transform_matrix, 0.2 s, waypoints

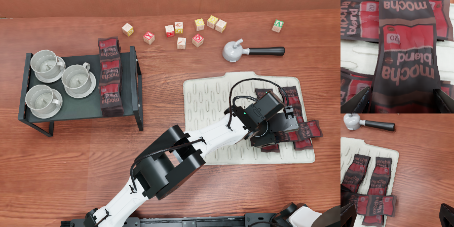R 262 -433 249, 68 12 -72, 17 -99 -1, 77. L 271 -264 39, 4 -62 -78, -100 -7 1, 54. Camera 25 36 895, 35 2 -94, -3 -100 -3
right matrix: 0.712 0.172 0.681 0.262 0.119 -0.985 0.124 -0.433 0.692 -0.008 -0.722 0.249; gripper: 0.077
left matrix: 0.065 -0.997 0.036 0.271 -0.778 -0.074 -0.624 -0.264 0.625 0.013 -0.780 0.039; gripper: 0.054

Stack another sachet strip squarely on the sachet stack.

right matrix: 0.712 0.171 0.681 0.262 0.118 -0.985 0.124 -0.433 0.692 -0.008 -0.722 0.249; gripper: 0.078
left matrix: 0.063 -0.997 0.053 0.272 -0.766 -0.082 -0.637 -0.262 0.639 0.000 -0.769 0.079; gripper: 0.013
